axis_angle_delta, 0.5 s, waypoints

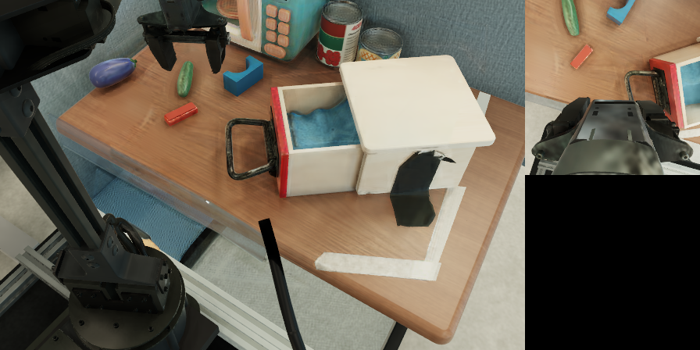R 242 121 145, 8 -7 -99, 42 -90 9, 49. Camera -75 -203 504, 50 35 -79, 58 -82 0

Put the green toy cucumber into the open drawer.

position: 7.5 9.3 -10.0; rotation: 0.29 0.48 0.83 10.3
